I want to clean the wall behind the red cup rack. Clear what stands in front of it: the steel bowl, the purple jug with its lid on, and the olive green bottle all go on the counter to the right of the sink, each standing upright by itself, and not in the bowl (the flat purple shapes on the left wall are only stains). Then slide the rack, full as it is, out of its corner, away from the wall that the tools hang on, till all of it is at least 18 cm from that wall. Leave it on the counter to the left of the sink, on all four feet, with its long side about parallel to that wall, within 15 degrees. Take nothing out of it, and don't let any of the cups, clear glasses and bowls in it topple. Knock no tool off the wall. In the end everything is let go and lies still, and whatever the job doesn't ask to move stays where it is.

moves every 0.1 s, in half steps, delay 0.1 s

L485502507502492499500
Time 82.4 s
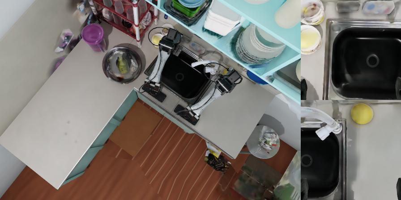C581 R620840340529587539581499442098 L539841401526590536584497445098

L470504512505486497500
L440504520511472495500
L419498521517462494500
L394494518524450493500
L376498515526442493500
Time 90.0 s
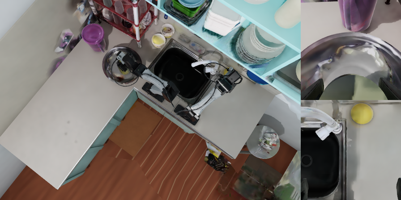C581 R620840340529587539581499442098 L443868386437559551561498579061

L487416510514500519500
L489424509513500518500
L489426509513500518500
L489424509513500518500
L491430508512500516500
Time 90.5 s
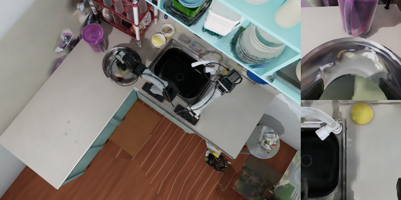C581 R620840340529587539581499442098 L443864386436557551561498579061

L494446506510500513500
L498468501507500508500
L500486500
L500494500
L500496500
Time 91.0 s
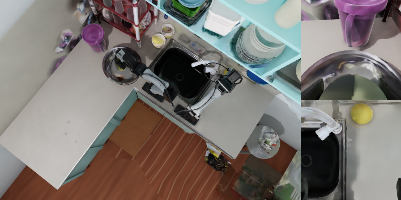C581 R620840340529587539581499442098 L441857387433551554561498579061

L500496500
L500496500
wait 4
R519502493500508500500 L502480499
R538506489502516499500 L504460495
R572512472502532499500 L509426492
R597518460500544500500 L513406490
R619524437501556502500 L533386504500510500500
R630526418500564500500 L551380518500518500500
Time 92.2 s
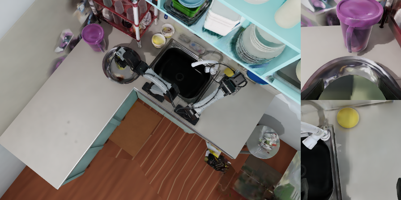C581 R632841336536586535571499430098 L444842386432550554562498579061

R632526394502568499500 L592420547497538499500
R628528380500568500500 L622464569496552498500
R617528361500568500500 L644512567492560495500
R609526352499568498500 L650530554492562495500
R593518338500568496500 L649530533493562497500
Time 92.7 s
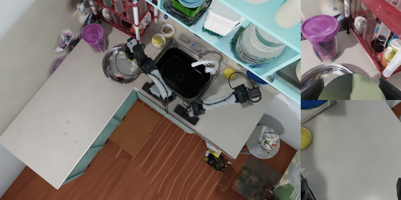C581 R658848312548586516533500406098 L468826396452547574583498555060

R582514331500566496500 L650542519491560496500
R564508321500564496500 L645558503486562497500
R554506315499562494500 L641566496484562496500
R533504311499558494500 L632566483483560499500
R518506311499556494500 L629564473484562500500
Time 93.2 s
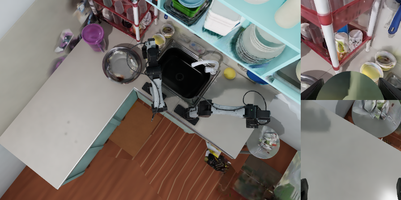C581 R672854276550586494489499401098 L501825397491544589599498511060

R499506313499554494500 L620568467485560502505
R486506312497554495500 L616572464483560503500
R468506316498552497500 L613576462484560505500
R456508316498550497500 L609584464483560506500
R440508321498550497500 L606588459484558508500
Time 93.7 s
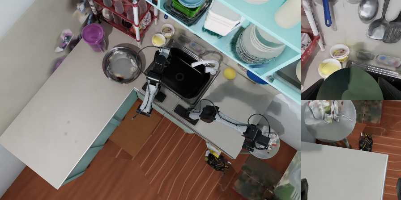C581 R668859237544587476453500412098 L527828387534542584593498464059

R431508324495548496500 L605584453486560508500
R419508332495548496500 L602584440487560510500
R407508336496548498500 L597586432488560512500
R394508345496546498500 L589586423488560512500
R385508350496546498500 L580584416491560512500
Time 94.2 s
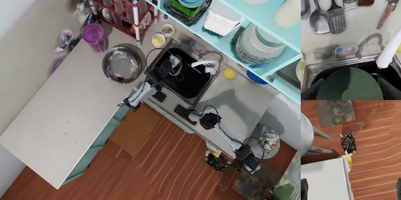C581 R650864203534587463427500432098 L549837372568543559566498425059

R374508359496546498500 L569586406491560512500
R368508365496546498500 L565586399494560513500
R362508378497544499500 L576586398495560515500
R361508388496542500500 L591584400495558515500
R375506410496536500500 L625580429496542516500
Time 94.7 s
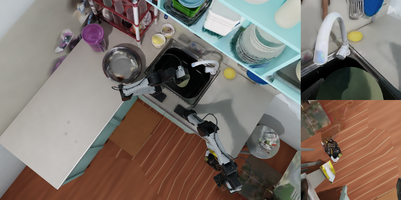C581 R621868176520587455409500458098 L564844351588541523526498403059

R387504426496532500500 L651584455496530521500
R417500445496524500500 L664584477497516525500
R436498457495518499500 L662582486498512524500
R463494471496512498500 L661560484498510520500
R482492478496508498500 L663522483500510507500
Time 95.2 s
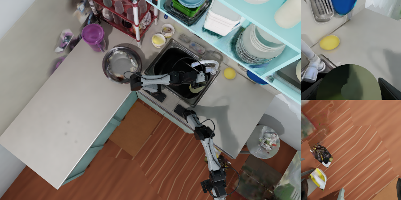C581 R602870166512587453403499474098 L598855344587549507509498400058

R494492483 L665508479499510503500
R496494486 L665516475499510503500
R496494486 L663528471500510507500
R494494487 L661532468500510507500
R495496491 L652532468500508507500
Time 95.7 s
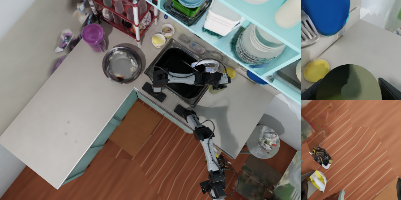C581 R601870164512587451403499476098 L634855341587548503504498400058

R495498496 L642532468500508504500
R496500498 L628536471499508505500
L619540472500506507500
L607546475500506507500
L599548475500506507500
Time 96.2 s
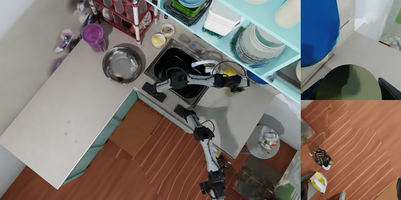C581 R600869163511586451403500477098 L665857336588548500501498400058

L584552477500506507500
L574554479500504507500
L550560481501504509500
L535564484500504512500
L516566488500504512500
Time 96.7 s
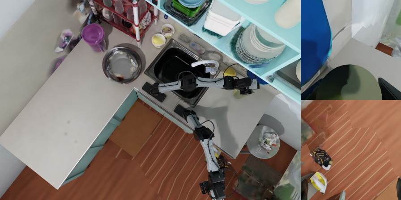C581 R600869163511586451403500477098 L681863333587549498499498400058

L510564489500502512500
L504552491501502509500
L502542492500502507500
L500536493500502507500
L499536491500502507500
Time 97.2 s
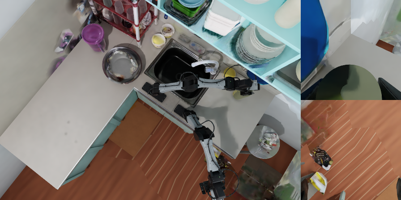C581 R600869163511586451403500477098 L683868333586551498499498400058

L498538492501502509500
L498538492501502509500
L499536494501502509500
L499534494500502507500
L498528497500502507500
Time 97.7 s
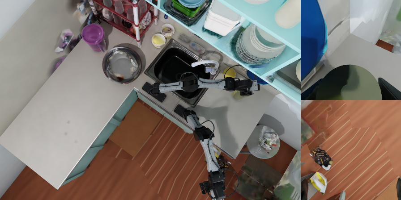C581 R600869163511586451403500477098 L683868332586551498499498400058

L498528497500502507500
L498526497500502507500
L498526497500502507500
L498526497
L499524498
L499524498
L499524498
L499524498
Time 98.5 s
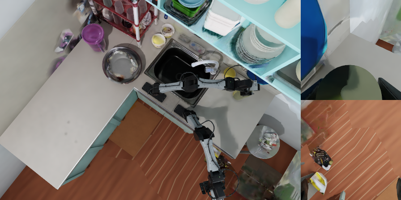C581 R600869163511586451403500477098 L683868332586552498499498400058

L499522498
L499522498
L499522498
L499522498
L499520498
L499520498
L499520498
L499520498
L499520498
L499518498
L499518498
L499518498
L500516500
L499518498
L499516498
L499518498
L499518498
L499518498499500503540
L499518498499500503540
L499500503502498499522
L501450509503496489500
